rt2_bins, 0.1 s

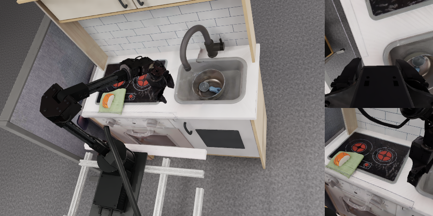R 229 -136 154, -1 2 -100, 97 -24 -1, 51. Camera -187 -507 914, 39 41 -83, 20 -91 -36

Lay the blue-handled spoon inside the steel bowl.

1 128 128 128 128 128 128 0
